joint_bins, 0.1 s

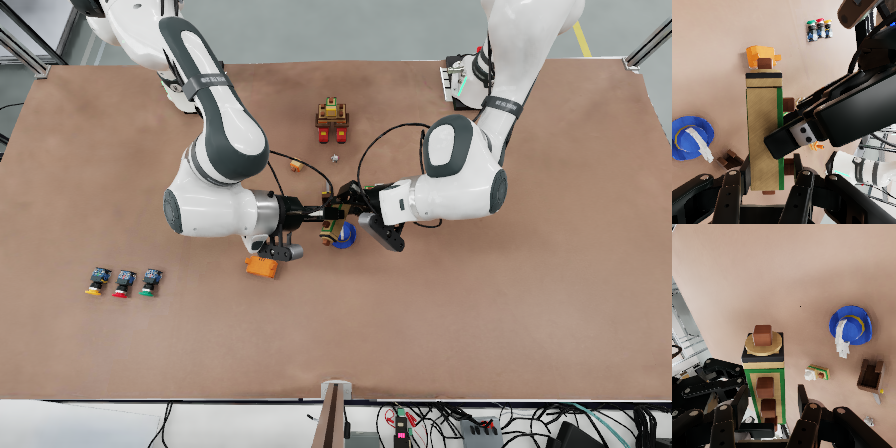R joints 41 37 -15 -80 63 111 10, 564 4 256, -24 70 -67, -23 -71 -66, 54. L joints -34 29 3 -93 -58 120 24, 540 25 256, -21 -73 -65, -27 -60 75, 43. Camera 826 28 928, -33 -2 -94, 0 100 -2

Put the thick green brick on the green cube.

128 128 128 128 128 128 128 152 128 128 128 128 128 128 128 7
